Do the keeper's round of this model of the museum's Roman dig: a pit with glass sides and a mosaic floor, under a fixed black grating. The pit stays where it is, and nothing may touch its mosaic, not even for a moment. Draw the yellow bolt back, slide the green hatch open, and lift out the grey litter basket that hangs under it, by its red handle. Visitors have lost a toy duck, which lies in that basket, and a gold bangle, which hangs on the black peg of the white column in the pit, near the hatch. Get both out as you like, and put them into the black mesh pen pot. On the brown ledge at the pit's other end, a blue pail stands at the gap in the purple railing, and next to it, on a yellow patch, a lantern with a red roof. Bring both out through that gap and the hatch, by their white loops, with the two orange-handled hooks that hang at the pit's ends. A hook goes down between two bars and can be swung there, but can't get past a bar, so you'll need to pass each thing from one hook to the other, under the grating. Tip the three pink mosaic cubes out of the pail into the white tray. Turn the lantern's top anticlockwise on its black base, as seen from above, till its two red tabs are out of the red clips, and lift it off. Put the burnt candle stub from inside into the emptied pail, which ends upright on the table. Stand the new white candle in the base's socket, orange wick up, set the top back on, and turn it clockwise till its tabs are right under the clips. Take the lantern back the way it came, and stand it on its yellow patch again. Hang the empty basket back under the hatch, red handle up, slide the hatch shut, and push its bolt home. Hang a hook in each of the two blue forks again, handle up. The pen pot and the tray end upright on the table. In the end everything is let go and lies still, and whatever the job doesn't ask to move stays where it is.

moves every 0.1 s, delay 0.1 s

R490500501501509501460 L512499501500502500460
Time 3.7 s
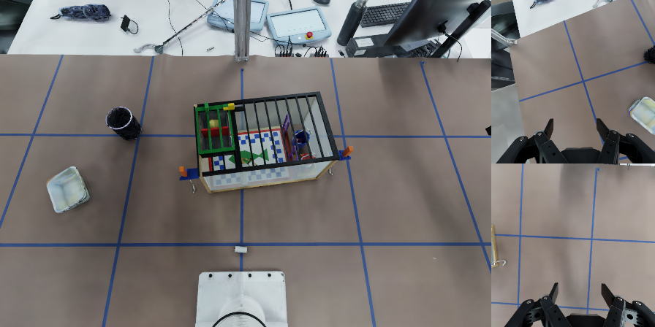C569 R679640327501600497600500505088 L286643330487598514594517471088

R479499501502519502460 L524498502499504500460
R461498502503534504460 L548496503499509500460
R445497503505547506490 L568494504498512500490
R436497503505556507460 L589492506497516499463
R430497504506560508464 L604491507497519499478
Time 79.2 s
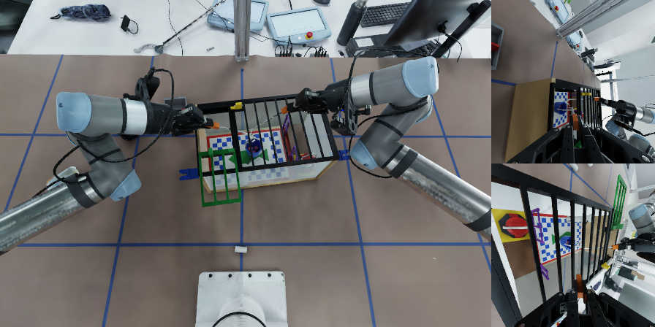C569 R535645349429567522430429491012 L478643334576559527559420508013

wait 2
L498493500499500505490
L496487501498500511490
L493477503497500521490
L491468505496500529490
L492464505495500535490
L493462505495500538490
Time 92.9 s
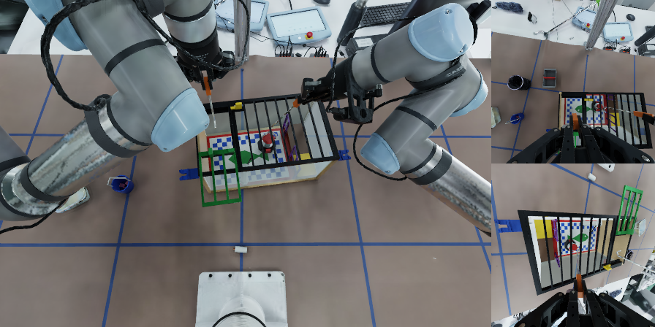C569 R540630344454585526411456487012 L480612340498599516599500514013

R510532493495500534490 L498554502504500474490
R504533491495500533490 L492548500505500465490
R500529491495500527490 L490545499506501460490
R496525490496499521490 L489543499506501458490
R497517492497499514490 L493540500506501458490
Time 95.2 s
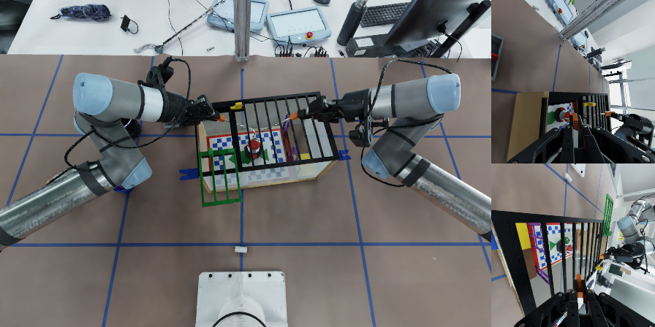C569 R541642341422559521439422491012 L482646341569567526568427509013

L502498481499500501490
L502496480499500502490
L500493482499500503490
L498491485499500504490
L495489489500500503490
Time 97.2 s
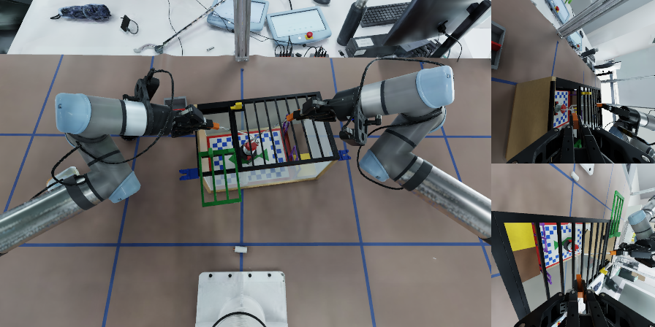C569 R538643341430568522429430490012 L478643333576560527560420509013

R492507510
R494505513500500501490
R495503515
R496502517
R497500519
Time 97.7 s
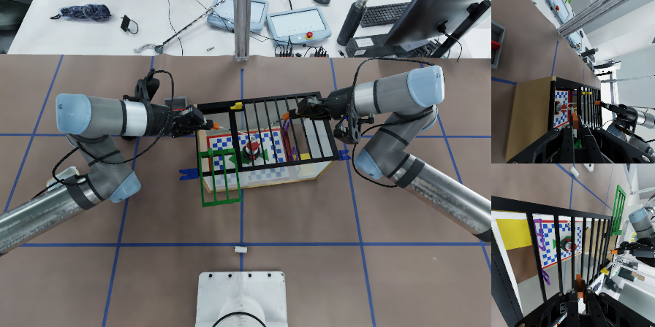C569 R536645344429567522430430490012 L478643333576559527560420509013

R497500519
R498500515
R499500510
R499500506
R500500503
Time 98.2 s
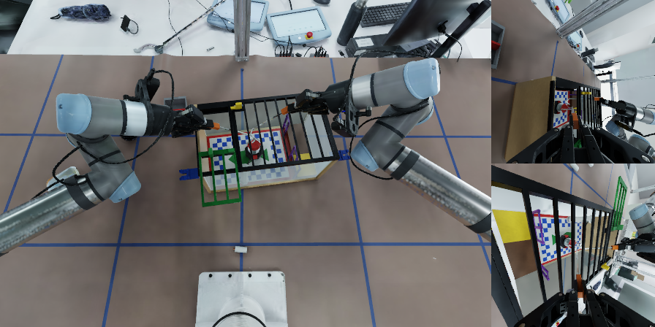C569 R535645348429567522430429490012 L478643333576559527559420509013

R500500502
hold
hold
hold
hold
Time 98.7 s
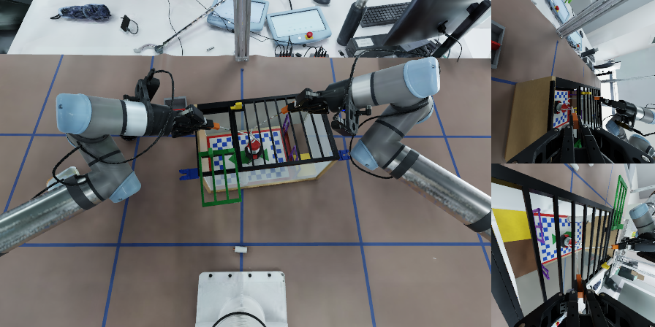C569 R535645349429567522430430490012 L478643333576559527560420509013

hold
L497494501500500505490
L495487501499500511490
L492477503497500521490
L489468505496500530490
L491464506495500535490
L493462506495500538490
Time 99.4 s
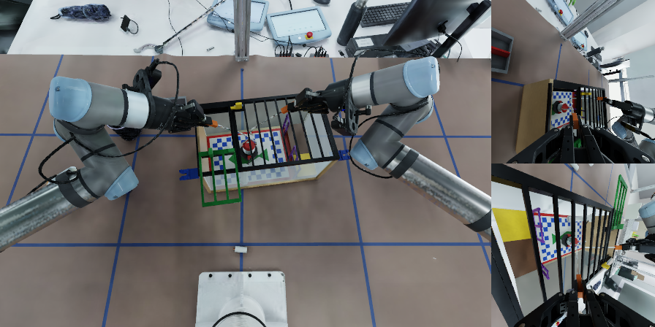C569 R535645349429567522430430490012 L477638334563573525574433510013

L496464505494500540490
L499465505494500540490
L503469504494500541490
L506471504494500541490
L507477504495500537490
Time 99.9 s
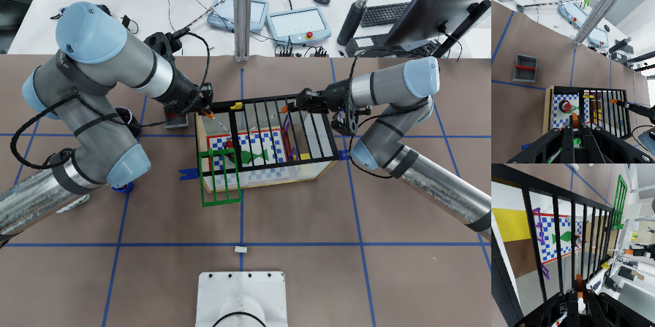C569 R535645349429567522430430490012 L477628336528594521594469513013

L509482502495500534490
L507481501496500526490
L505478501497500519490
L503467501497500511490
L502457501498500506490
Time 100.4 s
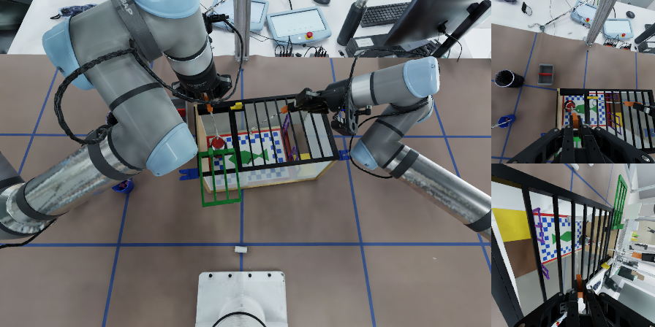C569 R535645349429567522430430490012 L479622337500599516599498514013

L500445502
L499435503
L500429502499500500490
L500425502
L500424502498500499490
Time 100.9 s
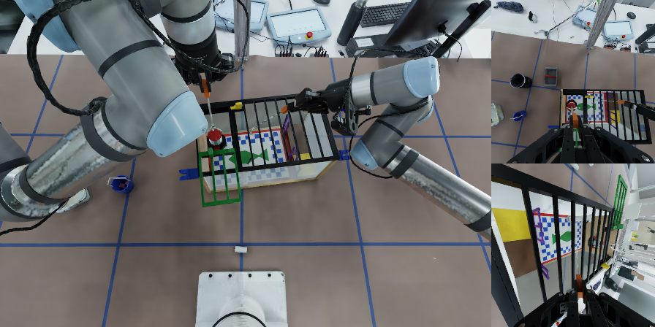C569 R535644349429567522430429490012 L479607337497599515599501514013

L500424502
L500427502
L500431503
L498442502
L496452502
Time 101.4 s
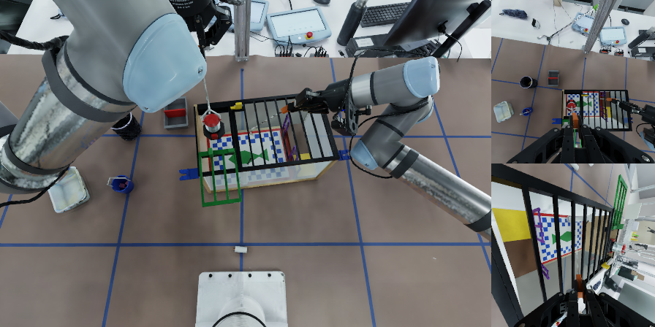C569 R535645349429567522430430490012 L480583338498599513599500514013

L488465500499499500490
L481474498
L468485496499498500490
L457491493500497500490
L440497491500496500490
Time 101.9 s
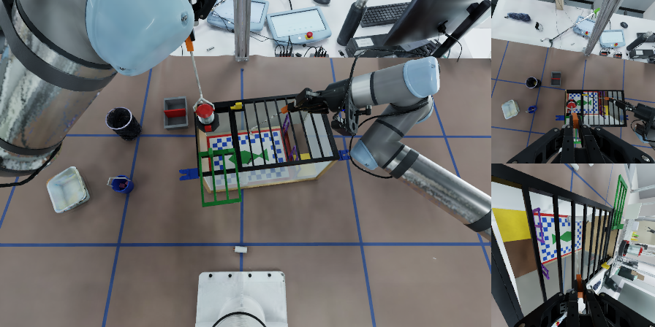C569 R535645349429567522430430490012 L475575337498599513599500514013

L426501488500495500490
L416502486500494500490
L410502485500494500490
L412504485500494500490
L415505486500494500490
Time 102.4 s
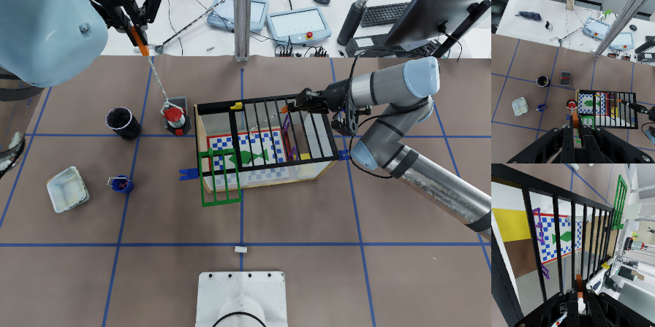C569 R535645349429567522430430490012 L451575333497599512598500520013

L425512487500495500490
L434518488500495500490
L446529490501496500490
L456538492501497500490
L469550494
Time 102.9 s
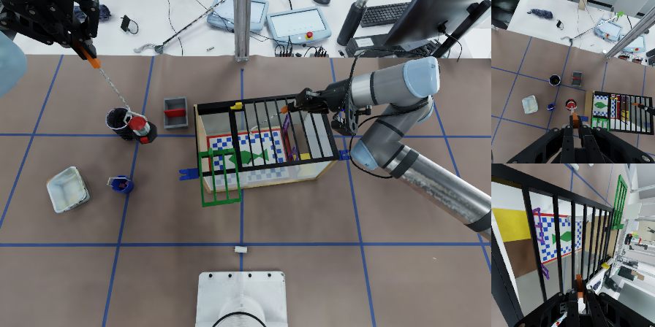C569 R535645349429567522430430490012 L432579330497599512597500524013

L478559495
L488573496501499501490
L494582497
L498589497
L500593497502500501490
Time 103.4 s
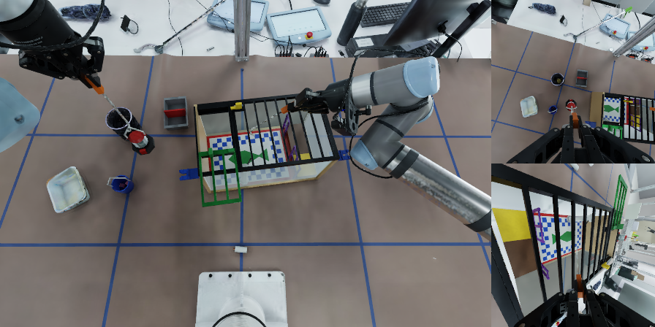C569 R535645349429567522430430490012 L426597329496599514597500525013

L500589497
L500584497
L499571498
L499559498
L499544499
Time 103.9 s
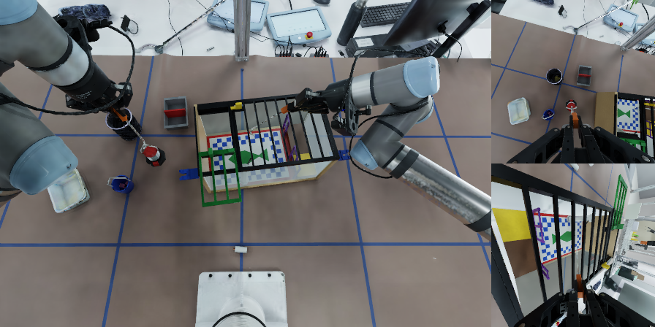C569 R535645349429567522430430490012 L426624328496599515597500525013

L499532499
R503495501500500496490 L499527500
R506489502501500491490 L499526500
R508479504503500480490 L499526500
R511470505504500471490 L499527500
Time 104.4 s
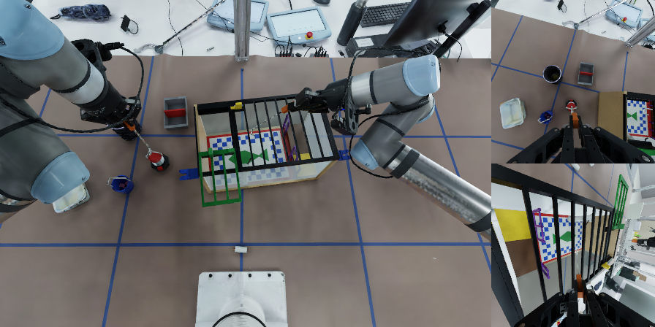C569 R536643349433570522427433490012 L426634328496599515597500525013

R505467504505500463490 L499524501
R499466502506500458490 L499521501
R493470499506499456490 L497515509
R488476495506499456490 L495510517
R485483493505499459490 L493506524
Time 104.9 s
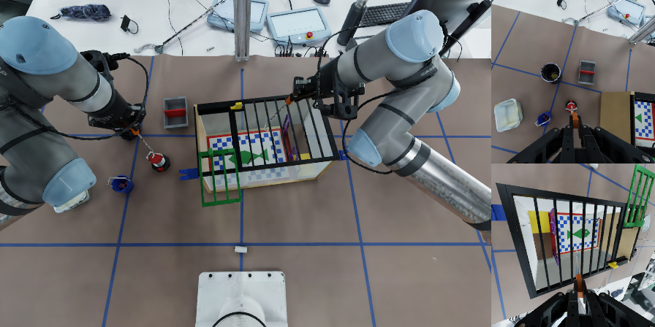C569 R536635351461588527408463488012 L426639328496599515597500525013

R483488492505499462490 L492503530
R487492493503499472490 L493501525
R491495495502499482490 L495500518
R494496496501499490490 L497500511
R497498498500500495490 L498500506
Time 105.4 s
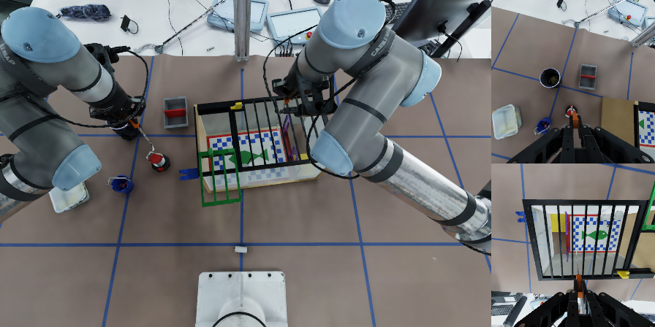C569 R532632350493595531401497486012 L424640335495599515597501525013

R498499499 L499500503
L499500502
hold
hold
hold
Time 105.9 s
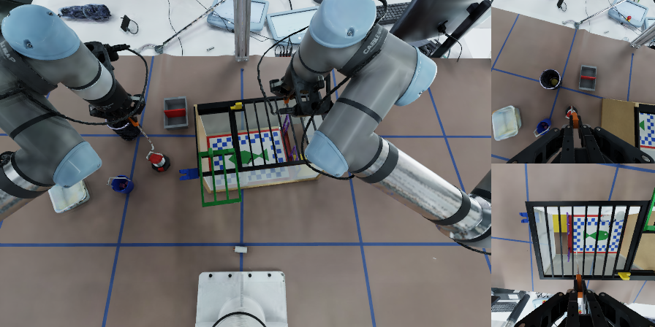C569 R532632350496595531401500486012 L424641336495599515597501525013

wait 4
L510498501
L520497503
L533496504
L544496504
L545499495500501500490
L542503486500503499490
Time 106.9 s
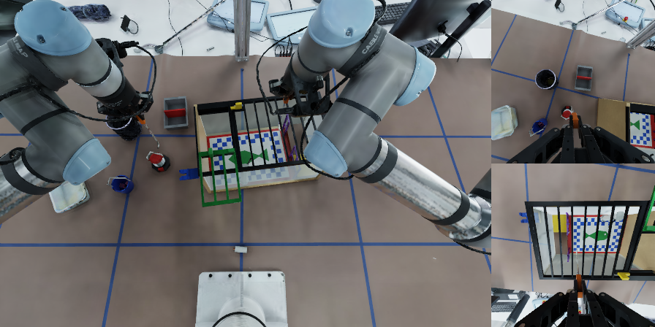C569 R531632350496595531401500486012 L430639337496599515597500525013

L535510470500506499490
L529515456500508498490
L527522438500510498490
L526529424500510498490
L522533420500508499490
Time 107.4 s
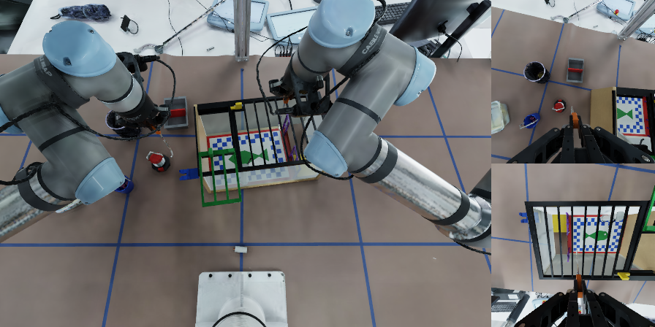C569 R531632350496595531401500486012 L441642328498599516598499519013

L519535420500505499490
L515531432
L512526444
L512518462
L514512478
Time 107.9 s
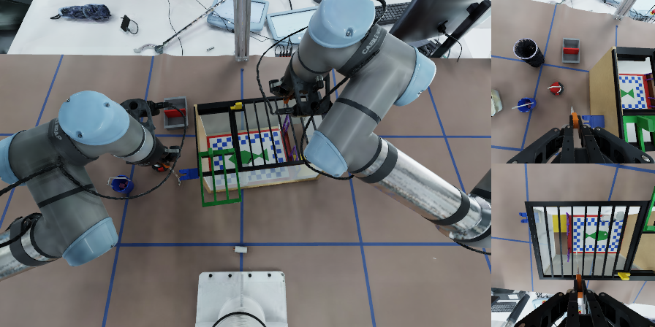C569 R531632350496595531401500486012 L447652307499599516599498514013

L519508489
L524506496
L528506500
L529506502
L523507502
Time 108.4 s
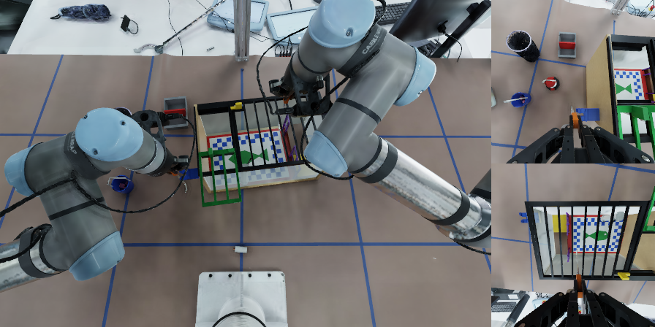C569 R531632350496595531401500486012 L452654303500599516599498514013

L517508501
L510509500
L506509500
L503507499
L502505499
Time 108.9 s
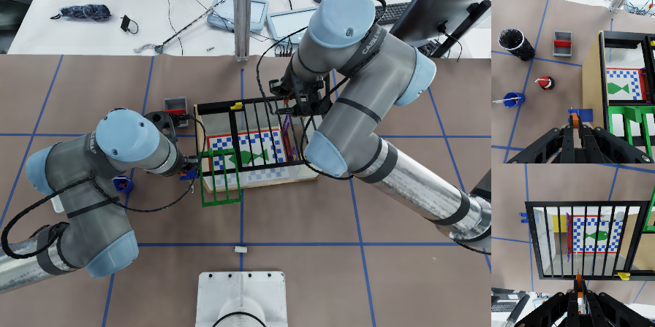C569 R531632350496595531401500486012 L457656304500599516599498514013

L501503499
L500502499
hold
hold
L500501499500500500514
L500501499500500500509
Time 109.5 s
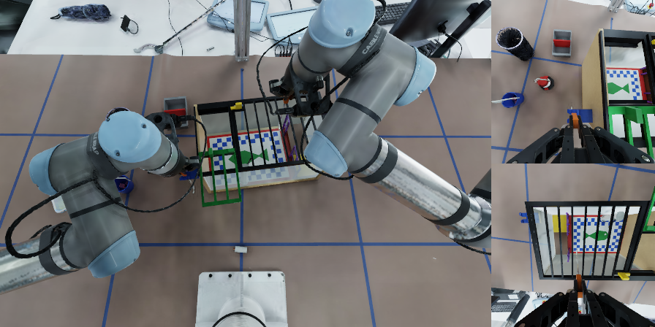C569 R531632350496595531401500486012 L458657304500599516599498514013

L500501499500500500509
L500501499500500500509
L499500500
hold
hold
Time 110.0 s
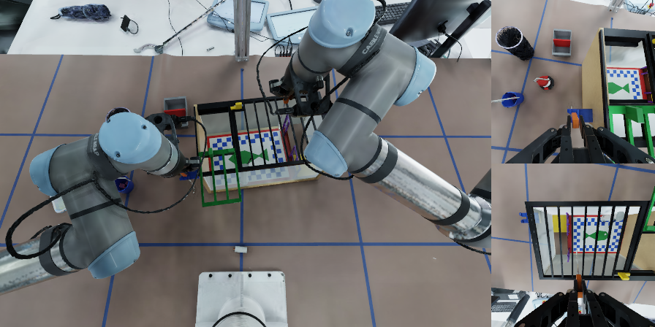C569 R531632350496595531401500486012 L457657303500599516599498514021

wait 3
L500487500
L500475500
L499463501499502501500
L499455501499504501500
L491464500496515503500
L484475500494525504500
L470487500489543508500
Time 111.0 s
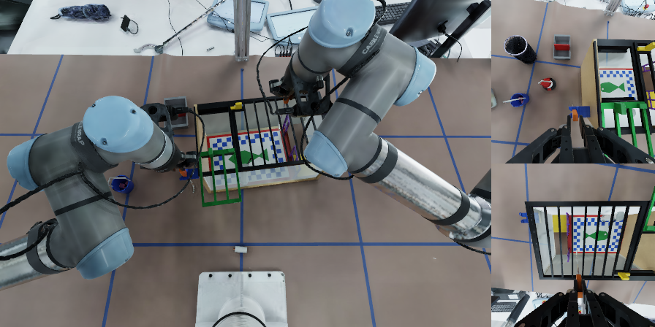C569 R531632350496595531401500486012 L456648303499599514600500509021

L459494500486557510500
L450499500483569512500
L444501499481576514500
L441505499481581515500
L438507499481584517500
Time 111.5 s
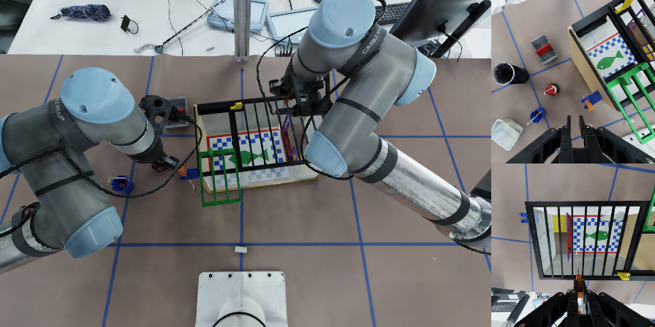C569 R531632350496595531401500486012 L444646303492600501585507447021

L436511499484587518500
L433515499486591519500
L431520498490593519500
L431524498493596519500
L432530496497597518500
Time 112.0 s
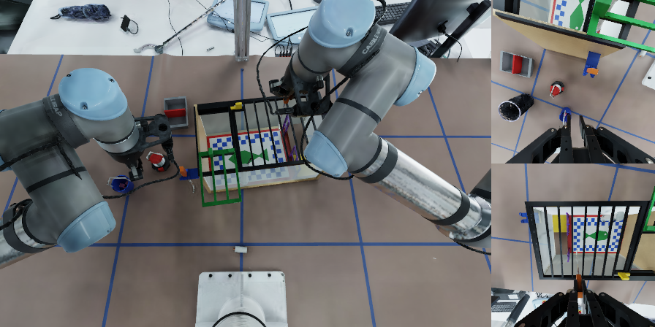C569 R531632350496595531401500486012 L428649303477597501526507404021

L433534497500596517500
L437535496503593515500
L441534496504588514500
L451528496504574511500
L459523497504561509500
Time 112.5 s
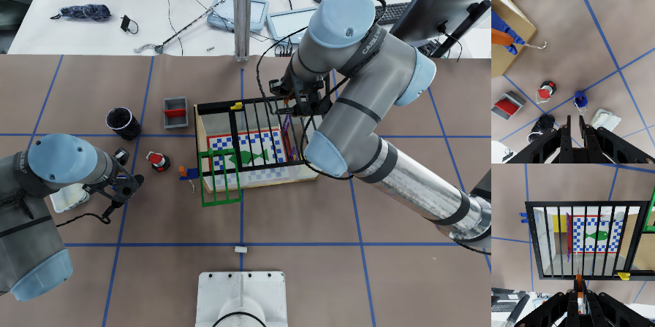C569 R531632350496595531401500486012 L408659302475593526434503425021

L472515497503542506500
L483509498502526504500
L491505498501514502500
L495503499501507501500
L497502499500503501500
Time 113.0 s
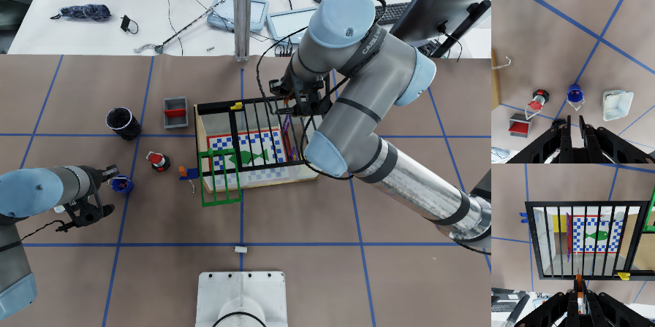C569 R531632350496595531401500486012 L400664302483591539408500460021

L499502500
hold
hold
hold
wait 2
L501508496505501502540
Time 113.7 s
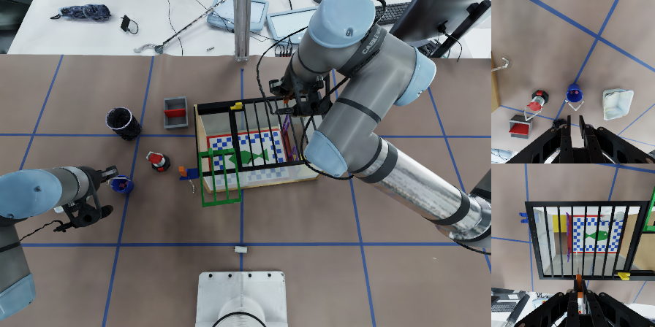C569 R531632350496595531401500486012 L400664302483591539408500461021

L501515492511501504540
L502520490515501506540
L502523488517501507540
L502524488518502507540
L502524488518502507527
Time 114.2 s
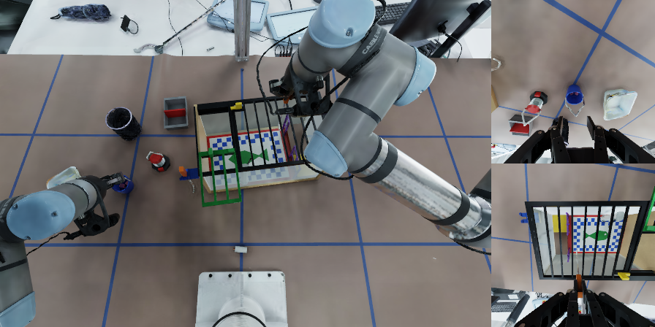C569 R531632350496595531401500486012 L400669299479584550408499462061

L502524488517502507519
L502524488517502507519
L502524487517502506500
L502524487518502506500
L501524494515502505500
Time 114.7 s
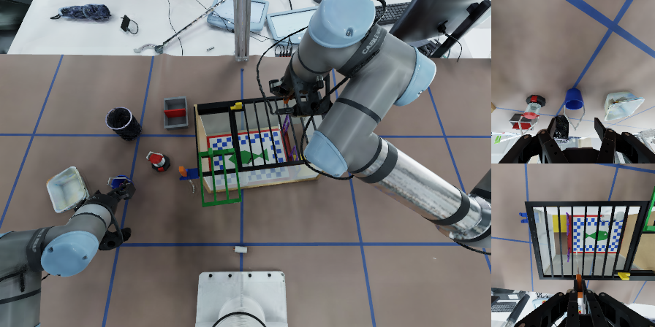C569 R531632350496595531401500486012 L401676296474574563407499463081

L499525500513501504500
L496525511508501503500
L493526520505500502500
L491526526
L489526530
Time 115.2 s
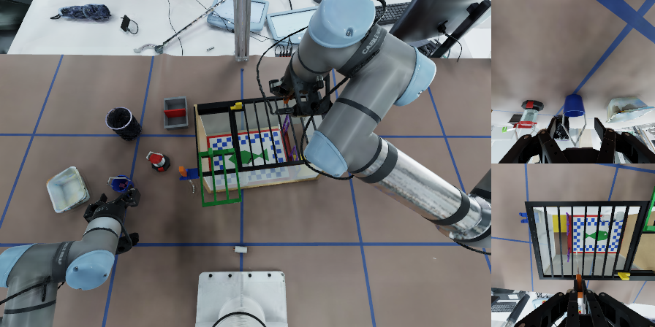C569 R531632350496595531401500486012 L400684297472565571407499464081

L491521524
L493515518
L495509511
L497504507
L498502504
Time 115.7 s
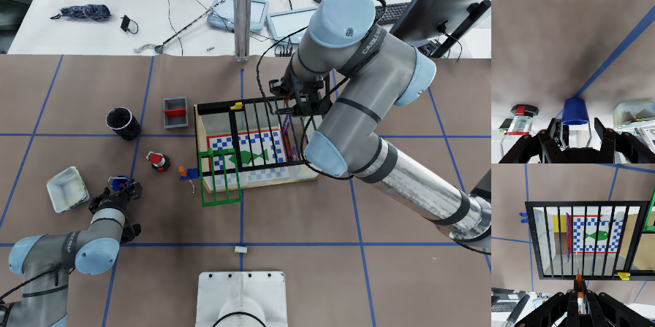C569 R531632350496595531401500486012 L398690303472564572407499464081

L499500502
hold
hold
hold
L500499501500500500460
L500499501500500500460
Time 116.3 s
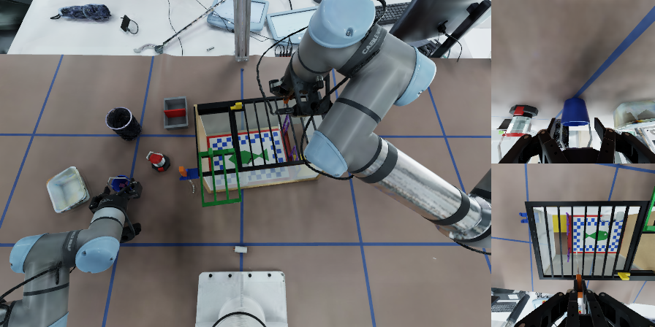C569 R531632350496595531401500486012 L398690304472564572407499464081

L500499501500500500460
hold
L500500501500500500460
L500500500500500499460
L500500500500500499460
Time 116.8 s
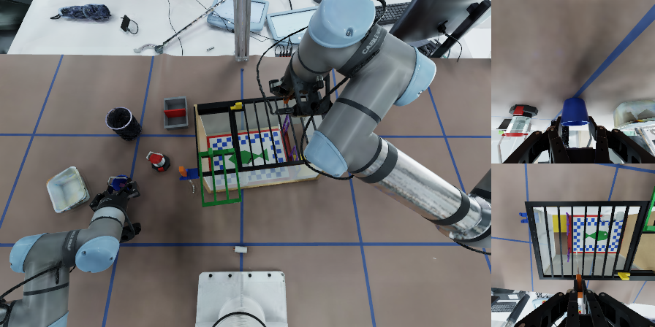C569 R531632350496595531401500486012 L398690304472564572407499464060

L500488500498506500460
L500477500496512501490
L500459500492522501490
L500444500490530502490
L492445500488536502490
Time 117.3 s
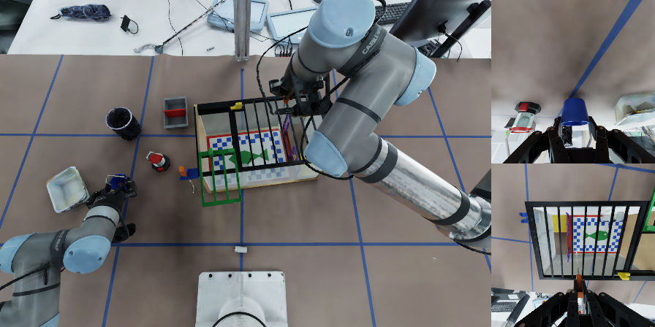C569 R531632350496595531401500486012 L398684304480567571403497475060

L485449501487539502490
L470464502486543502490
L458476502486546502490
L445485503484551502490
L435490503483556503490
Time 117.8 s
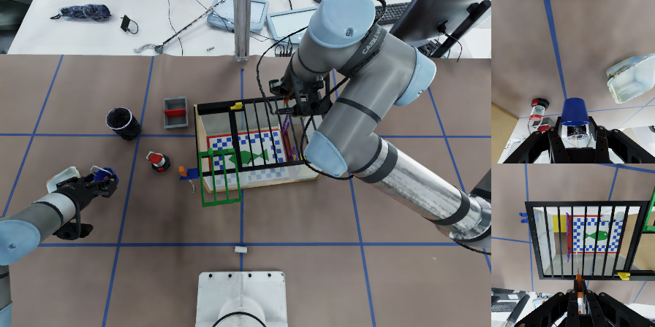C569 R531632350496595531401500486012 L392673305505576564401495513060

L436492502484553503490
L440492501485550502490
L456493499490537501490
L472495499494524500490
L484496499497513500490
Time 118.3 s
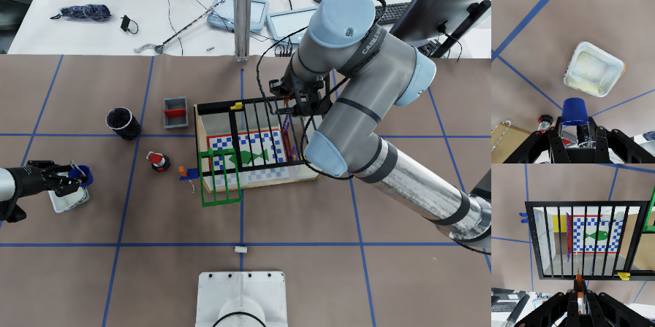C569 R531632350496595531401500486012 L373671306531586540422499563060

L492498499499507500490
L496499500499503500490
hold
hold
hold
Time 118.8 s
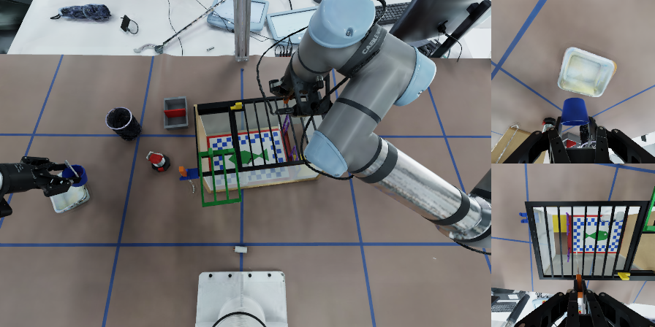C569 R531632350496595531401500486012 L372670306534587537426500567060

hold
hold
hold
L492502496495504507490
L484504492491508514490
L475505488485513522490
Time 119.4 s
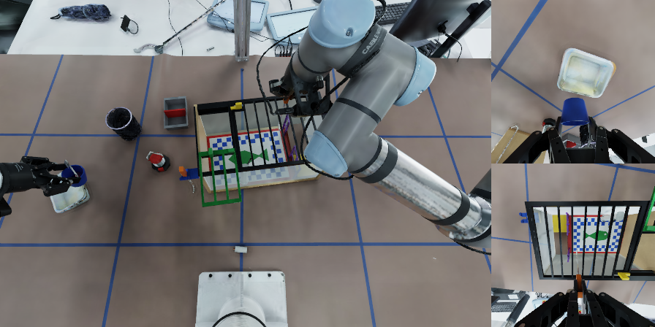C569 R531632350496595531401500486012 L371671306532588536426500568060

L468505484480516529490
L463505482477518532490
L460504480475519534490
L459503479474520534490
L459503479474520535490
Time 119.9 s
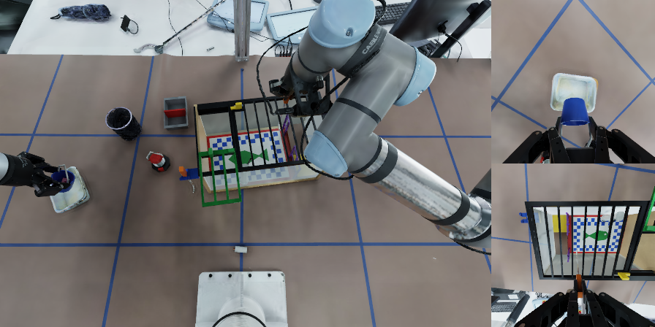C569 R531632350496595531401500486012 L360674301505599511441494581060

L462502480474519535490
L464502481475518535490
L472503484476514535490
L479504488478511535490
L487505492480507535490
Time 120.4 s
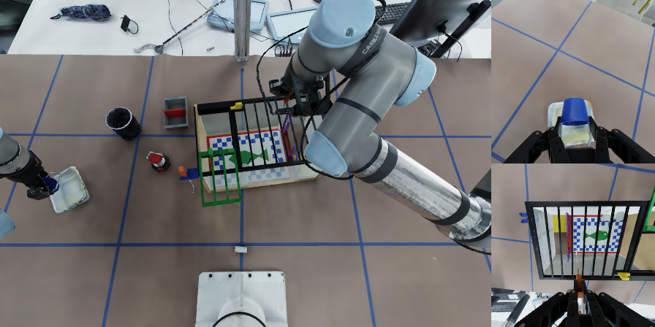C569 R531632350496595531401500486012 L349675296468594488458498591060

L493506495482504535490
L497506497483502535490
L500506498484501535490
L501506498485500535490
L501506498485500536490
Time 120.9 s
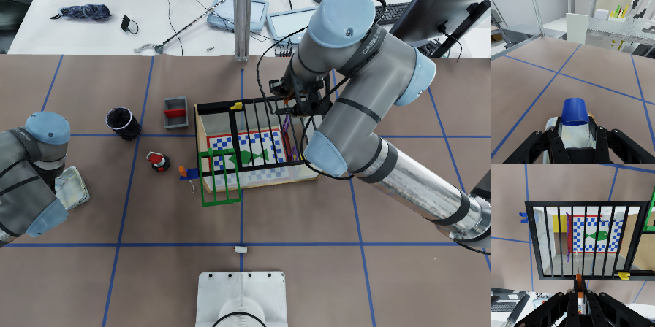C569 R531632350496595531401500486012 L347677295440576474461500592060

L502506499485500536490
L502506499485501536490
L502504499488501527490
L502502499492501518490
L502501499495501510490
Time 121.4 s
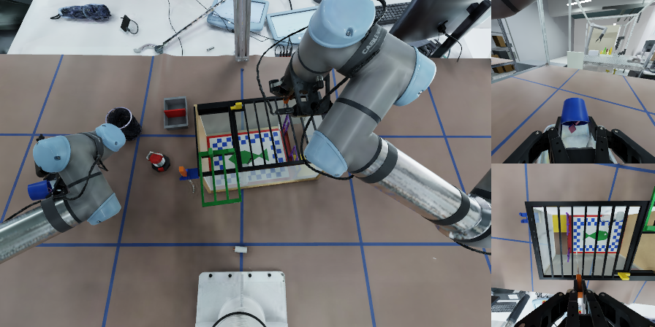C569 R531632350496595531401500486012 L347679295417543465461500592060

L501501500498500505490
L501501500
hold
hold
hold
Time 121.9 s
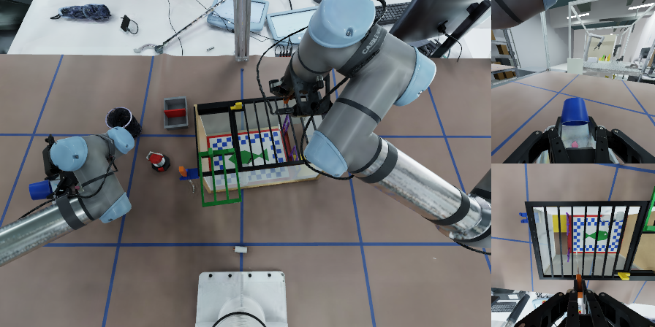C569 R531632350496595531401500486012 L347679295415539464461500592060

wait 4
L500498500504501491490
L500496500508501482490
L500493499512500470490
L499490500516500462490
L500488500517500458490
L501487500518500456490
